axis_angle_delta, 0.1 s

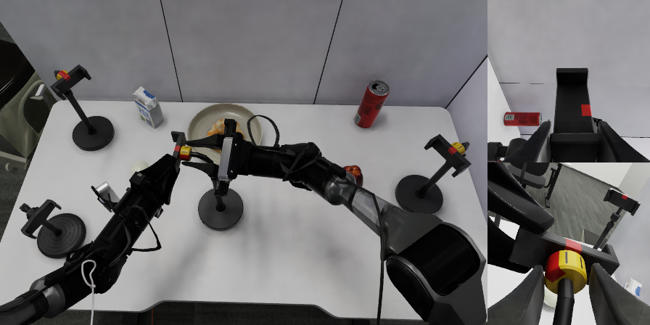R 349 114 263, 18 97 -17, 91 -10 41, 30. L 318 151 266, 90 -44 1, 0 1 100, 30. Camera -9 -4 846, 51 2 -86, 4 -100 -1

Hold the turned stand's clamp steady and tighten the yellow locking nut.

right position: 0.0 -0.1 0.2; rotation: -0.01 0.95 -0.32 2.9; gripper: 2.1
left position: 0.0 0.0 0.0; gripper: 1.9
